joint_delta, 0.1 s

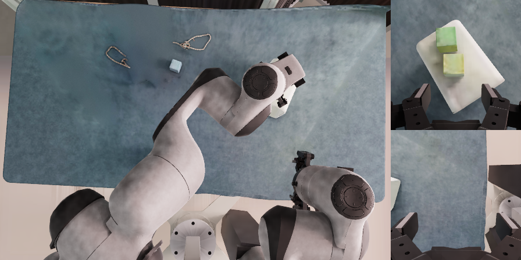R joints 1 -41 1 -153 -1 113 45, 332 -248 324, 1 -3 -100, -100 -2 -1, 85. L joints -20 26 -16 -101 1 147 -27, 597 -184 233, 22 -28 -93, -79 -61 0, 58. Camera 365 20 1170, 8 1 -100, 12 -99 0

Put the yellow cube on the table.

L495509504508505504494501
